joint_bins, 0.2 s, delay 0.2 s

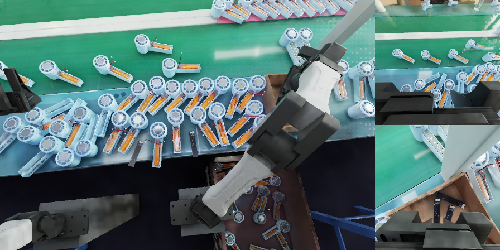R joints -45 131 108 -42 -5 -13, 358 -585 38, 36 -23 -90, -52 -86 1, 29. L joints 0 74 70 -42 0 1, 333 226 213, 70 -1 -71, -3 -100 -1, 74. Camera 71 -192 671, 32 -3 -95, -10 -100 0

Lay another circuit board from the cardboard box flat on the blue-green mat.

128 129 125 132 128 128 106 128 128 128 128 128 128 255
